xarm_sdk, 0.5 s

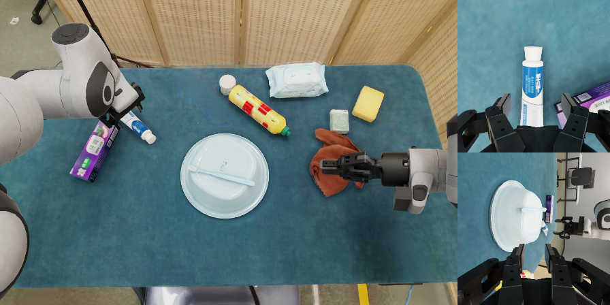R 459 -240 199, 12 90 -42, 6 41 91, 27. L 622 302 94, 0 -1 -100, -78 63 0, 66. Camera 233 -19 837, 37 3 -93, 6 -100 -1
right.set_servo_cartesian([459.0, -239.9, 199.1, 114.6, -0.2, 172.3])
right.set_gripper_position(275)
left.set_servo_cartesian([621.7, 301.5, 93.7, -179.8, -0.4, -128.8])
left.set_gripper_position(657)

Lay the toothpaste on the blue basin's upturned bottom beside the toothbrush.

right.set_servo_cartesian([458.9, -239.7, 199.2, 114.6, -0.2, 172.3])
right.set_gripper_position(279)
left.set_servo_cartesian([631.2, 304.3, 40.9, -179.8, 0.0, -129.7])
